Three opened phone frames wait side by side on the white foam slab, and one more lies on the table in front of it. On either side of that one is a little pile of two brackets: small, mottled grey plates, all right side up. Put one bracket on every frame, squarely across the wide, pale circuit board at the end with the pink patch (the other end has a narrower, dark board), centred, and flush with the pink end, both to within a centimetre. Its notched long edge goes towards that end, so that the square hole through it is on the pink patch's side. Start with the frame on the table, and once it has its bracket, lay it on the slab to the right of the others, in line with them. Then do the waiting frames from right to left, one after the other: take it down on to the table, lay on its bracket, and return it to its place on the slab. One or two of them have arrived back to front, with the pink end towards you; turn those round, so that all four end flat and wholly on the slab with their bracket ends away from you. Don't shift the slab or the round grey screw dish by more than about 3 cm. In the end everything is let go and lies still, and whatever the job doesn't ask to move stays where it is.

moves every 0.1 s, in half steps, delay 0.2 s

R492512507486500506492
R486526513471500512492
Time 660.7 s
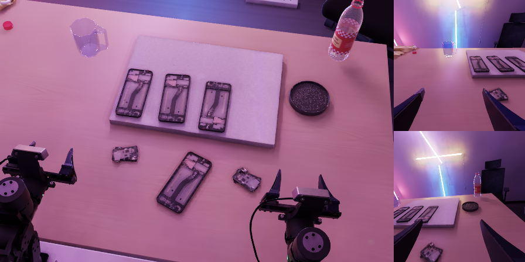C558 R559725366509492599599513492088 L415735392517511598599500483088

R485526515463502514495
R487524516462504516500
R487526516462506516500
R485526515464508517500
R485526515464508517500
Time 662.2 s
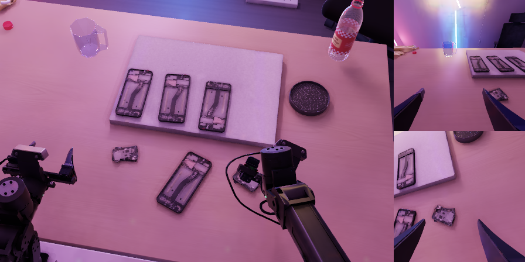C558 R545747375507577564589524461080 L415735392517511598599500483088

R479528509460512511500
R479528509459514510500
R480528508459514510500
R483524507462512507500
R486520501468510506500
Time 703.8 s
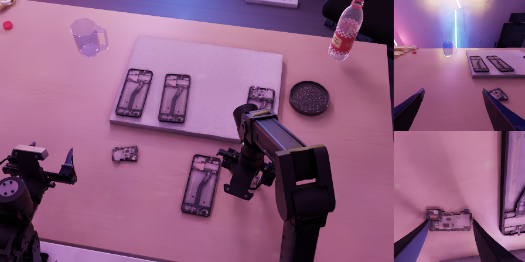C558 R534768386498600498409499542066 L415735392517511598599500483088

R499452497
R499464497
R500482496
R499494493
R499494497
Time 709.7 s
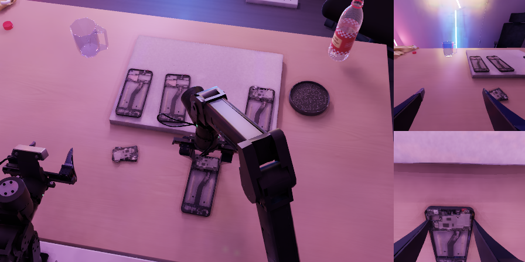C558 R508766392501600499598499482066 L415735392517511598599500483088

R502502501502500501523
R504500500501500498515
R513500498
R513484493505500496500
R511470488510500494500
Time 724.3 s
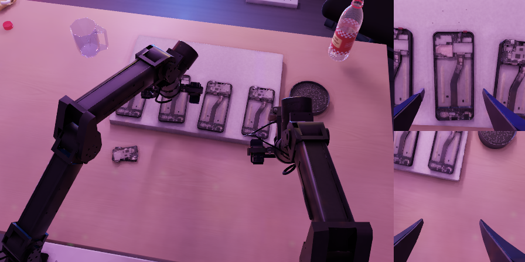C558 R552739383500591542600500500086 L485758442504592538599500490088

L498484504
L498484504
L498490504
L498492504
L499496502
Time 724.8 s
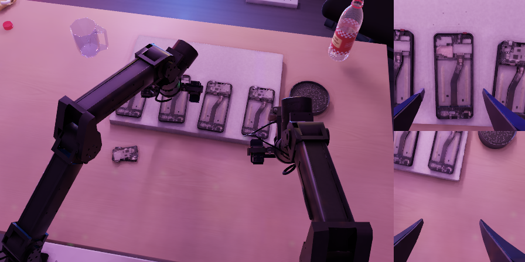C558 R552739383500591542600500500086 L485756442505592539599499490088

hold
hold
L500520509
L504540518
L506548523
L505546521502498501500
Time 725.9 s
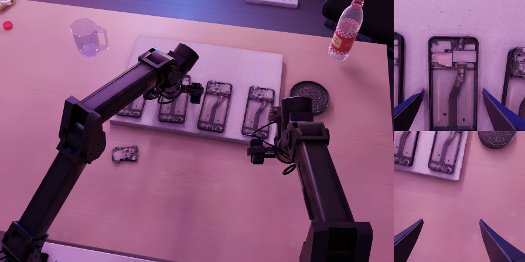C558 R552739383500591542600500500086 L486764447504591540600499492083

L502514501497502501489
L502514501497502501489
L503514499498500499489
L502500496
L501484494
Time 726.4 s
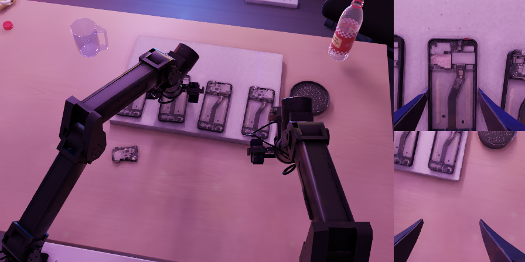C558 R552739383500591542600500500086 L486764447504591541600499492074

L499464488
L498446483
L498450490
L502462496
L504476500
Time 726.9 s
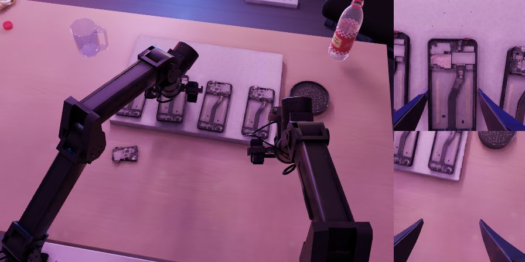C558 R552739383500591542600500500086 L485761446503592539600501492074

L504480500
L504480500
L504482500
L504484500
L503486499
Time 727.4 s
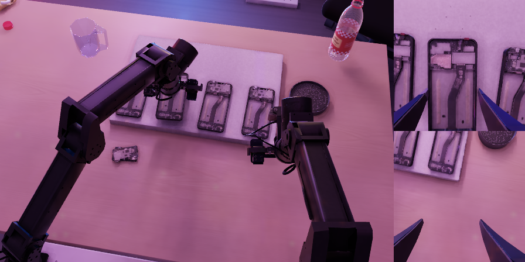C558 R552739384500591542600500500086 L485759446503592539600500492074

L500492500
hold
hold
hold
hold
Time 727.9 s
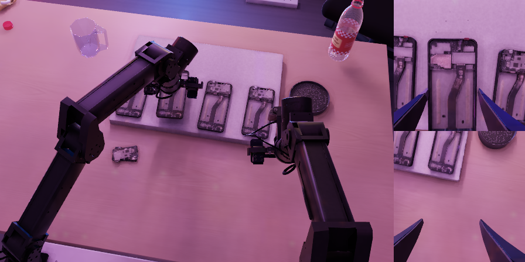C558 R552739384500591542600500500086 L485757445504592540600499492074

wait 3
L497500480
L495500459500502500490
L498496440
L501496435504504497490
L498498440
L495498441504502500490
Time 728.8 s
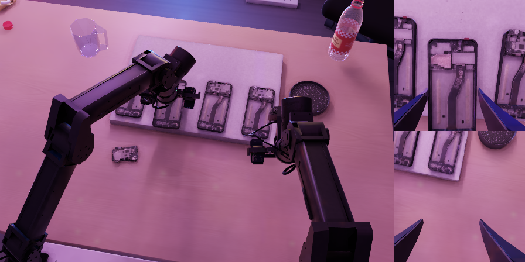C558 R552739384500591542600500500086 L483757434504592538599500490074

L492498437
L492500430504502500490
L496500457
L495500459
L491502443502500501490
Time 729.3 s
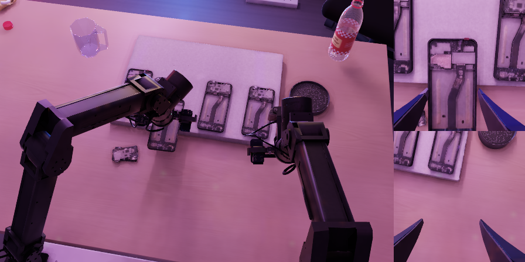C558 R552739384500591542600500500086 L482757419506592539599499487074

L488502428
L496502452
L492504455504500502490
L489508444504502502490
L487510430
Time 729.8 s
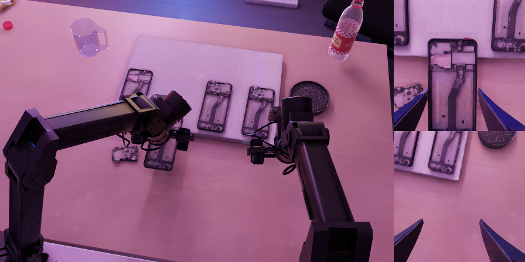C558 R552739384500591542600500500086 L480757405507592539599499486074

L495508454
L494528468502500501490
L494550469
L493542478
L500530491
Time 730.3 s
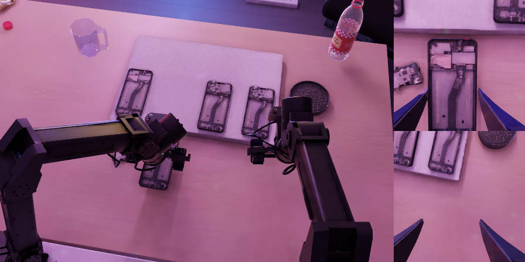C558 R552739384500591542600500500086 L478761393508592539599499484074

L502532501
L498534499
L496530498
L497518501
L496512503
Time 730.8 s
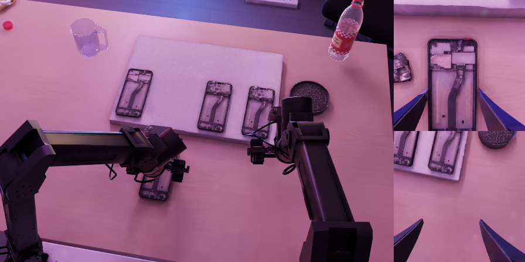C558 R552739384500591542600500500086 L478768390509591539599498483074

L496508503502500505514
L495508502502500505514
L496506500500500504511
L496506498
L497494494
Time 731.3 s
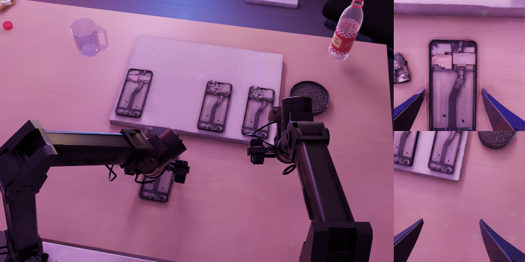C558 R552739384500591542600500500086 L478768390508591540599498484086

L495482488
L492464480
L490454477
L491470484
L490492493
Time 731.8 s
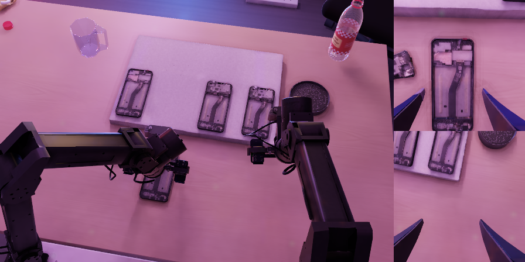C558 R552739384500591542600500500086 L478764388509591540599498483087

L493504496
L494504499
L494504499
L494504499
L496504498
L498504499
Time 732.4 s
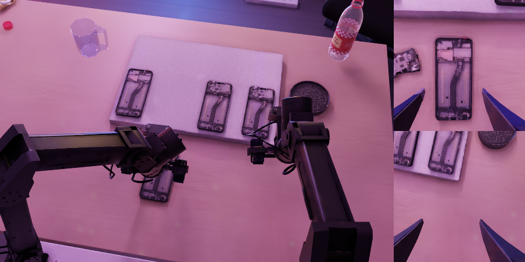C558 R552739384500591542600500500086 L477761387508591540599499483087

hold
hold
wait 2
L485500510494506503493
L469500520486514509493
L454502528478520511495
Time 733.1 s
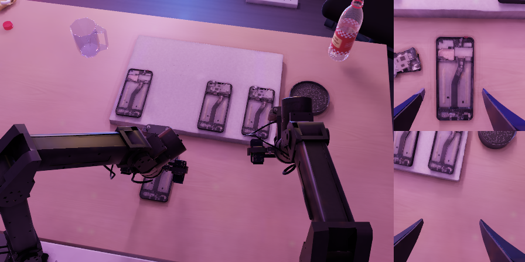C558 R552739384500591542600500500086 L477761387507592540599500483086

L449504528476526512500
L449506528474528511500
L449504528472528510500
L470504514481520506500
L473504508482520504500
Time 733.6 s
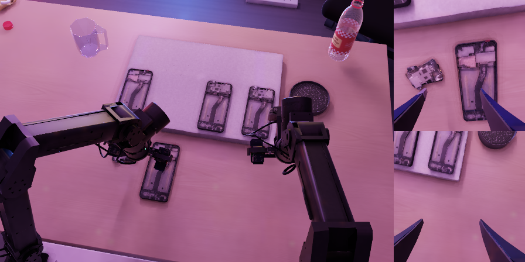C558 R552739384500591542600500500086 L464761396503598522595504468080

L475502509480520503500
L467502516480516503500
L479502505487512502500
L486502501488512501500
L489500503489510499500
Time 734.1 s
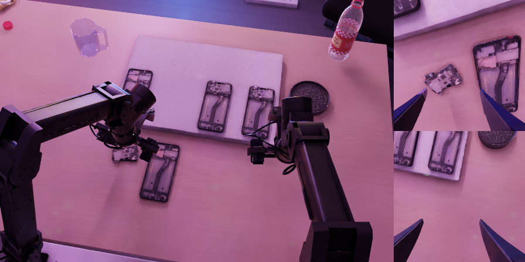C558 R552739384500591542600500500086 L458762399501599511591504458080

L486500506489510499500
L486500504489508499500
L490502502489508499500
L490502502489508499500
L490500502491508500500
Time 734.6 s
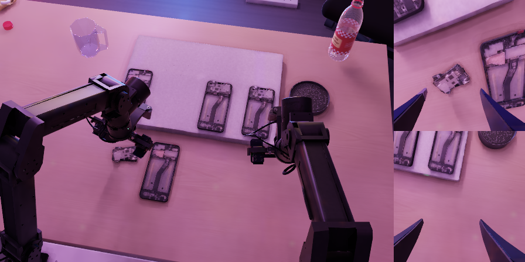C558 R552739384500591542600500500086 L454762401500600505588502452080

L493500501492506498500
L497500496494550499500
L500502496496596500500
L503500495498622499500
L502500496498630499500
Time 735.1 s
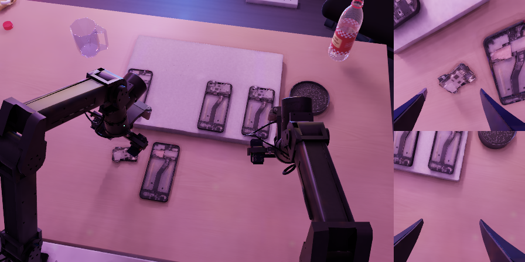C558 R552739384500591542600500500086 L452762402499600501576501436080

L502500496498632499500
L504500497498632499500
L505500496498632499500
L505498496498632499500
L503498495498632499500
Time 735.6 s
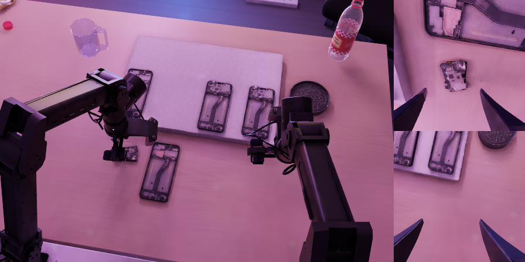C558 R552739384500591542600500500086 L451762403499600500488500401080

L503498495498632499500
L503498495498632499500
L505498496498634499500
L505498496497586496500
L503498495497540496500
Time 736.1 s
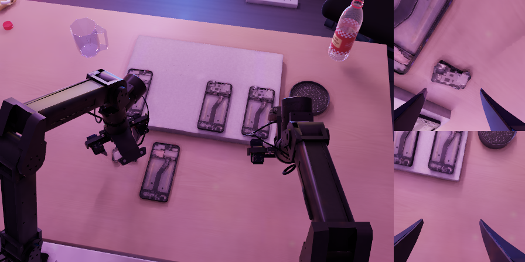C558 R552739384500591542600500500086 L451762403498600500405498468080

L503498495497510496500
L503498495
L503498495
L504498493
L503498495
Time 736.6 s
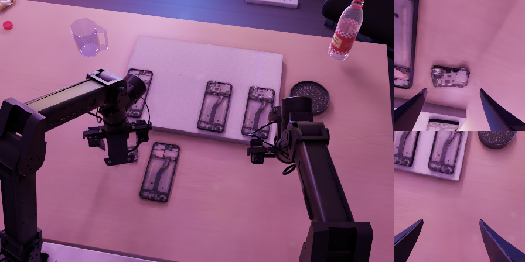C558 R552739384500591542600500500086 L451762403498600500401498484080

hold
hold
hold
hold
L504510497
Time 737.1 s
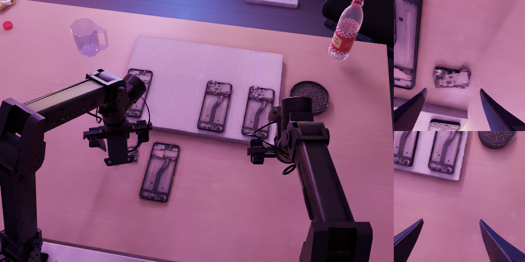C558 R552739384500591542600500500086 L452762403499600499401499485080

L505518498500496500500
L507520499
L504516500
L504516497
L503518499
L503520499
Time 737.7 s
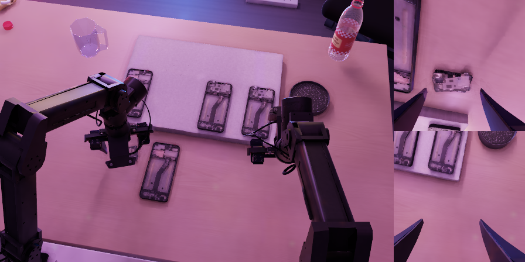C558 R552739384500591542600500500086 L452764402500600499401500483080

L503518499
L503518499
L501512498
L501508498
L501506498
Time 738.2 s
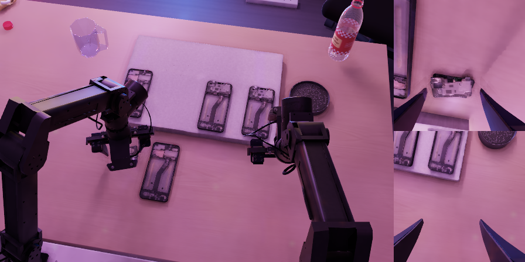C558 R552739384500591542600500500086 L452767402500600499401499483080

L501506498
L501504498
hold
hold
hold
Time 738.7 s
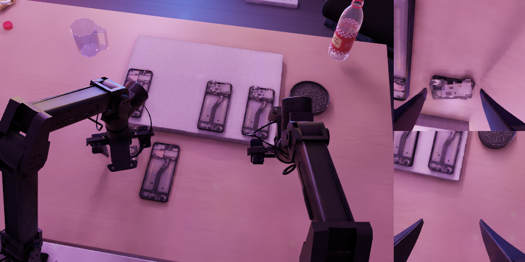C558 R552739384500591542600500500086 L452768402499600499401499483080

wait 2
L500500500500498500475
L500500500500498500475
L500500500500500500486
L499500502500500500490
L499500502500500500490
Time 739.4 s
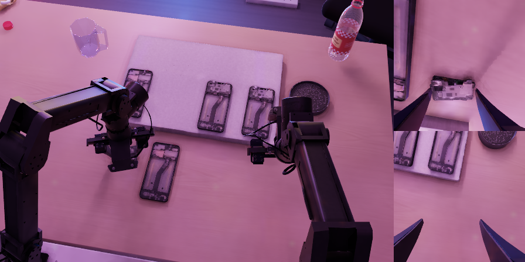C558 R552739384500591542600500500086 L453768402499600499402499482066

L499500502500500500490
L499476502
L500454500
L498462499
L497482496
L499496497
L498496499
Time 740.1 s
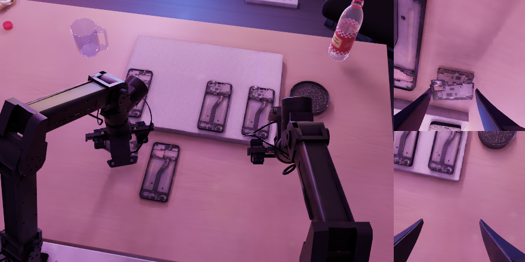C558 R552739384500591542600500500086 L453763403500600499402500482066

L498496499
L500496500
hold
hold
hold
hold
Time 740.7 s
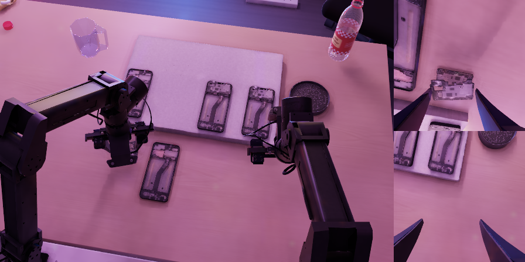C558 R552739384500591542600500500086 L453763402499600499402499482066

L500498500501452498490
L500498500501406498490
L500500500500378500490
L500502500498370499490
L500504500498368499490
L500506500498368499490
L500506500498368499490
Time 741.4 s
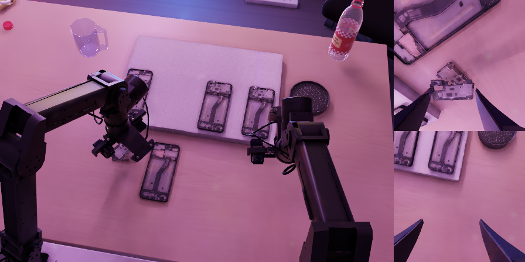C558 R552739384500591542600500500086 L453762402500600500441500420066

L500504500498368499490
L500504500498368499490
L500504500498368499490
L502506501498368499490
L502506501498368499490
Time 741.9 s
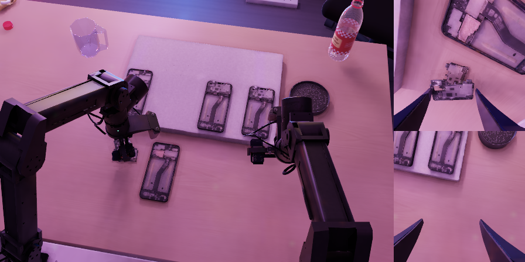C558 R552739384500591542600500500086 L453762401500600500537500407066

L523506503498406499490
L547504505500446500490
L567504506500466500490
L574504505500470500490
L567506506500470500490
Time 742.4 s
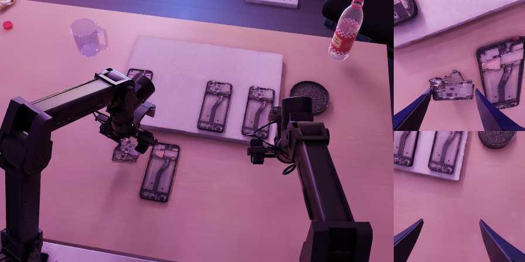C558 R552739384500591542600500500086 L461762402501600500590500457066

L539506503499480502490
L530506502499482502490
L531504505499484502490
L534506504499484502490
L529506502499488502490
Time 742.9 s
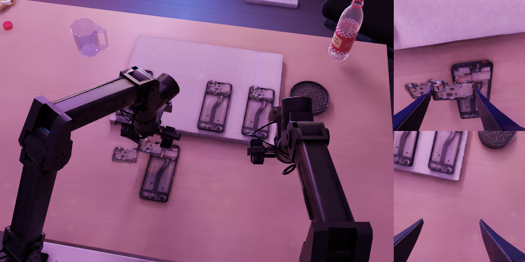C558 R552739384500591542600500500086 L472762403501600500596499471066

L520506501499490502490
L515504501499492502490
L515504501499492502490
L515506501499492502490
L515506501499494502490
